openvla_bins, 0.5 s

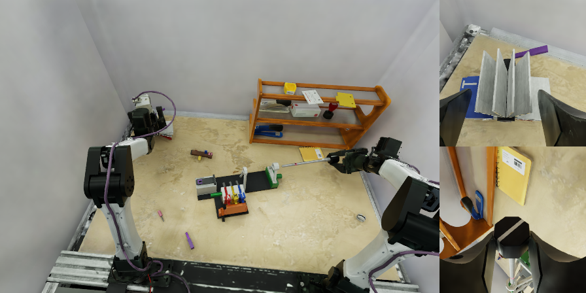R 472 50 875, -14 -11 98, 11 99 13, 38. L -308 -117 956, -20 -57 80, 97 -20 10, 83. Camera 819, 2 -62 -79

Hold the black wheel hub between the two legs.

127 128 128 128 128 128 68 128 128 128 128 128 128 242
